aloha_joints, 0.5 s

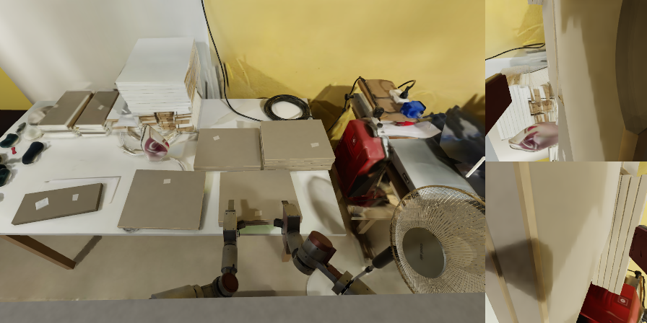R joints 108 -85 -133 -74 -30 46 -30, 502 -165 69, 83 0 -56, 56 1 83, 84. L joints -91 -108 147 -37 104 61 -35, 515 51 73, 97 -1 -25, -25 0 -97, 84. Torso joints 359. Base. Head 0 50. Camera 58 3 925, 65 0 -76, -2 -100 -1
[-1.583, -1.880, 2.569, -0.640, 1.822, 1.071, -0.613, 1.00, 1.890, -1.479, -2.325, -1.300, -0.531, 0.808, -0.521, 1.00, 0.359, 0.000, 0.000, 0.000, 0.000, 0.872]

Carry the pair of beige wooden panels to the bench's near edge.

[-1.592, -1.891, 2.569, -0.607, 1.828, 1.081, -0.633, 1.00, 1.889, -1.475, -2.322, -1.321, -0.520, 0.821, -0.536, 1.00, 0.359, 0.000, 0.000, 0.000, 0.000, 0.870]
